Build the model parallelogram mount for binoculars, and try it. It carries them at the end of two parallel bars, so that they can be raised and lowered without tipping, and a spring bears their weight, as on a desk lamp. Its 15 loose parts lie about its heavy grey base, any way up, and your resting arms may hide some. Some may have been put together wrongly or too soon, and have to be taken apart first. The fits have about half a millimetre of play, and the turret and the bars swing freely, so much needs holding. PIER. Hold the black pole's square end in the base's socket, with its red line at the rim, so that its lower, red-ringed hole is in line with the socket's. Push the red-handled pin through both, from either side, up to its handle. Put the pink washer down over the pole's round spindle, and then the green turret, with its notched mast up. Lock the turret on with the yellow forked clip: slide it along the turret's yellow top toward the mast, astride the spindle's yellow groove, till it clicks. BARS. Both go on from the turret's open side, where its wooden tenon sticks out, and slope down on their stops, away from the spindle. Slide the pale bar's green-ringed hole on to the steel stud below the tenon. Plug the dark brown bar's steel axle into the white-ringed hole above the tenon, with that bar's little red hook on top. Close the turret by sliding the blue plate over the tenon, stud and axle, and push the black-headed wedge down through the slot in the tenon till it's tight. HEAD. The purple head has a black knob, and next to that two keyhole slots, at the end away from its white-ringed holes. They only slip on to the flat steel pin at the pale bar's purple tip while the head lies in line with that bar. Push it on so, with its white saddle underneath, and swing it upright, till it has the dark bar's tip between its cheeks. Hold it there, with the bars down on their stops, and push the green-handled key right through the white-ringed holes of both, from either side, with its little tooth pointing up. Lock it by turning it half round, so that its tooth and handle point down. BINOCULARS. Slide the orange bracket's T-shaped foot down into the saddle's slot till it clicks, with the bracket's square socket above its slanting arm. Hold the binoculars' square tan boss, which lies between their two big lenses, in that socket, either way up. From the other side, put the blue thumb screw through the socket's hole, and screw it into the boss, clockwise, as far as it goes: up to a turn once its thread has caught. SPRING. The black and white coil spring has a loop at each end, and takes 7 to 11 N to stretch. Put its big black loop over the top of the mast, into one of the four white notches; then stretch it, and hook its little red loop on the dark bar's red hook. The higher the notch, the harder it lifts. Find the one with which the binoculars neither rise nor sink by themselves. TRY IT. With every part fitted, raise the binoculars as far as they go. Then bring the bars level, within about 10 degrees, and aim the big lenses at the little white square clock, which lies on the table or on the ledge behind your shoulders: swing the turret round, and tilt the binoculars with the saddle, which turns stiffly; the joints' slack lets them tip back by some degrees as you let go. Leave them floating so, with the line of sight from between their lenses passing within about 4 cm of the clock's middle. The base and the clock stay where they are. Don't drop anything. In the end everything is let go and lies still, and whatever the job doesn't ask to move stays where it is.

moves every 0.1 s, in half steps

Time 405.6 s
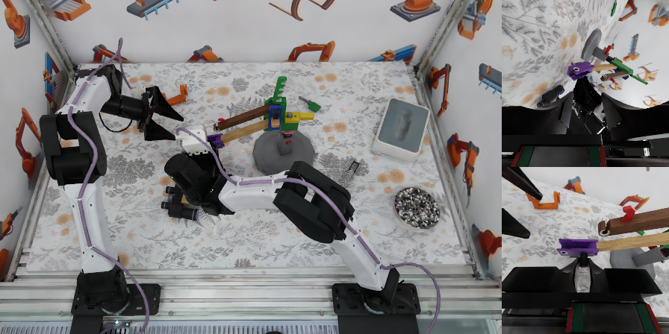C561 R477719389504524597598478501016 L454708397587548506543418537059

R499496504500504559490
R499494504500504559490
R501494506502504560490
R500494507502504560490
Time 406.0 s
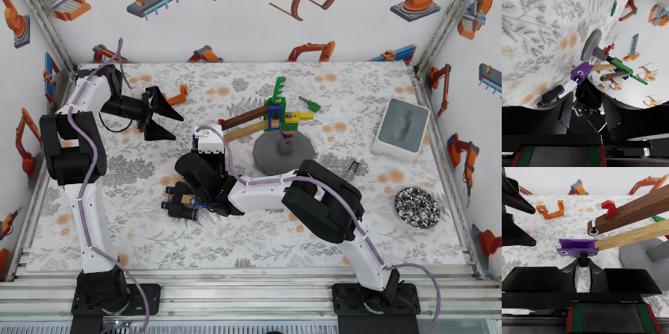C561 R477718388498525597600504501016 L454708397587548506543418537059

R501494508502504560490
R501492508502504560490
R503492507502504560490
R503492507502504560490
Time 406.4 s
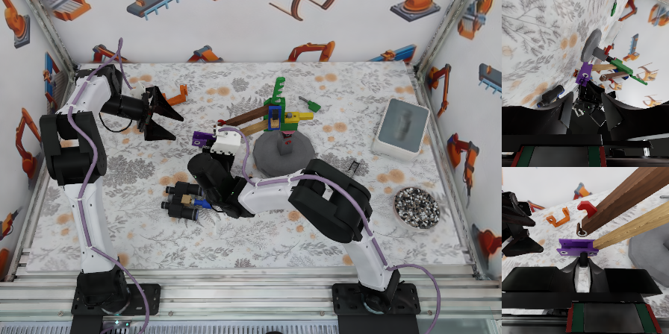C561 R477717388492524597595530501016 L454708397587548506543418537059

R503492507501504562490
R504492508501504562490
R504492508501504562490
R504492508501504562490
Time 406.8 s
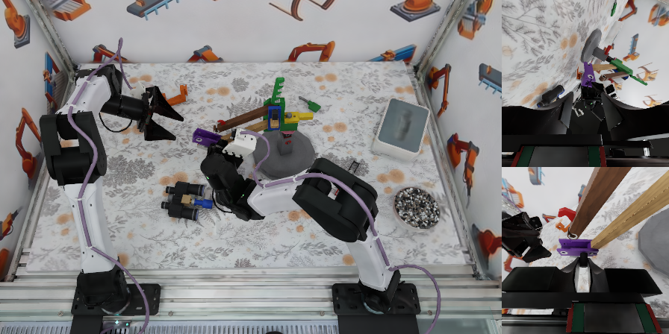C561 R478717388487522597586551501016 L454708397587548506543418537059

R505492506501504562490
R505492506501502562490
R505492506501502562490
R505492506501502562490
